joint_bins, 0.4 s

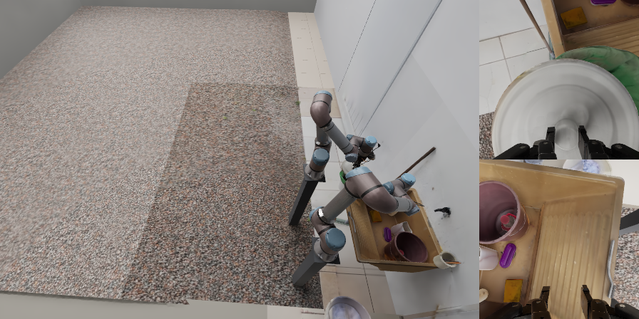R joints 113 -74 110 -124 -95 -74, 440 2 553, 0 -9 -100, -99 -14 1, 38. L joints 72 -106 147 -131 -90 -182, 307 345 531, 0 0 -100, -27 -96 0, 29. Camera -526 -828 2095, -4 60 -80, 100 6 0

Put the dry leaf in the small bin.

114 125 129 128 128 114 109 120 143 134 108 128 120 0
